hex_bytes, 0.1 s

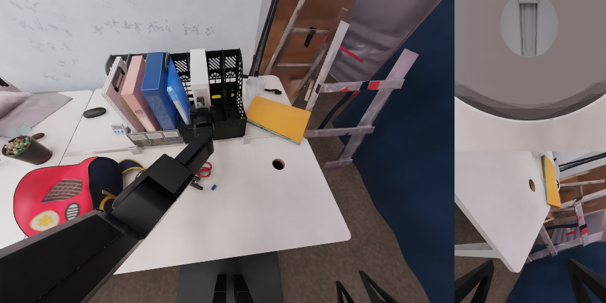R 333 520 -95, -3 42 91, 33 -85 40, 79. L -103 472 512, -13 2 99, 99 1 13, 52. Base. Camera 673, 1 87 50, 100 -1 0

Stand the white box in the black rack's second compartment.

8008008008008008003227FE8067FE7FB80F7FAE1C800800800
